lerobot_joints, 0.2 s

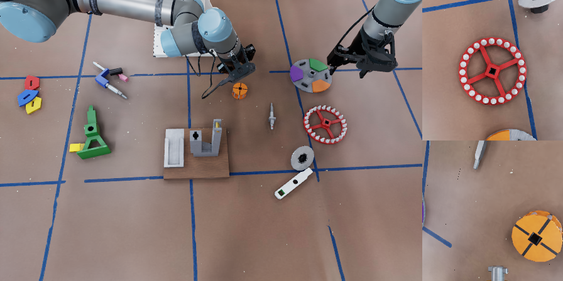R joints 16 -35 74 -63 120 68, 234 181 64, -30 40 -87, 24 -85 -47, 26. L joints -47 -83 -124 -96 -121 -41, 360 472 165, -2 3 -100, -20 -98 -2, 88. Camera 863 -5 804, -43 7 -90, 7 100 4
{"right_j1.pos": 15.9, "right_j2.pos": -34.6, "right_j3.pos": 73.9, "right_j4.pos": -63.2, "right_j5.pos": 120.5, "right_j6.pos": 68.2, "right_grip.pos": 30, "left_j1.pos": -47.3, "left_j2.pos": -82.7, "left_j3.pos": -124.5, "left_j4.pos": -96.3, "left_j5.pos": -121.4, "left_j6.pos": -41.3, "left_grip.pos": 100}

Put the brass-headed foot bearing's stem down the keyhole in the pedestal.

{"right_j1.pos": 16.0, "right_j2.pos": -34.7, "right_j3.pos": 74.6, "right_j4.pos": -63.8, "right_j5.pos": 120.6, "right_j6.pos": 68.0, "right_grip.pos": 0, "left_j1.pos": -47.3, "left_j2.pos": -82.7, "left_j3.pos": -124.5, "left_j4.pos": -96.3, "left_j5.pos": -121.4, "left_j6.pos": -41.3, "left_grip.pos": 99}
